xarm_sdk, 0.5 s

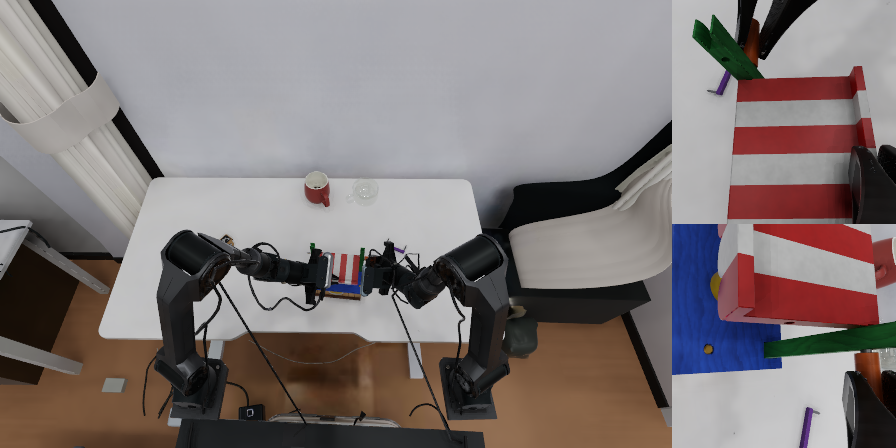R 318 -109 159, 66 42 -62, 71 -7 70, 12. L 257 -1 156, 12 -72 -69, -96 9 -27, 5. Camera -135 -16 1090, 52 1 -85, 1 -100 -1
right.set_servo_cartesian([318.4, -109.2, 159.2, 131.6, -20.3, 105.3])
right.set_gripper_position(101)
left.set_servo_cartesian([256.8, -0.8, 156.1, -158.8, -42.6, -110.4])
left.set_gripper_position(46)

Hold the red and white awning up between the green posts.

right.set_servo_cartesian([318.8, -107.3, 159.2, 131.5, -20.0, 105.2])
right.set_gripper_position(78)
left.set_servo_cartesian([257.1, -0.5, 156.0, -158.8, -42.6, -110.3])
left.set_gripper_position(0)
